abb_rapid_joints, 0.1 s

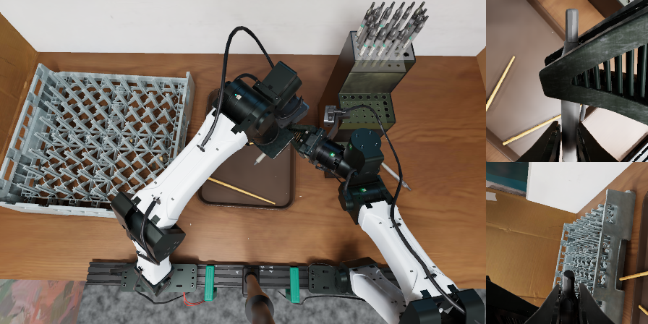R joints 13 68 37 19 -41 65, 329 -70 274, 59 79 -16, 15 -30 -94, 10. L joints -42 110 121 -82 7 3, 301 -42 269, 15 -29 -95, -72 -68 9, 10. Camera 24 19 906, 34 1 -94, 2 -100 -1
T_ROB_R: MoveAbsJ [13.2,68.1,36.7,19.4,-40.8,64.9], vmax, fine, tool0;
T_ROB_R: g_MoveTo 9.9;
T_ROB_L: MoveAbsJ [-42.1,110.4,120.7,-82.1,7.1,3.1], vmax, fine, tool0;
T_ROB_L: g_MoveTo 10.1;

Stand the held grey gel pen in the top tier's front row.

T_ROB_R: g_MoveTo 0.0;
T_ROB_L: MoveAbsJ [-42.0,110.6,121.0,-82.3,7.2,3.2], vmax, fine, tool0;
T_ROB_L: g_MoveTo 23.9;
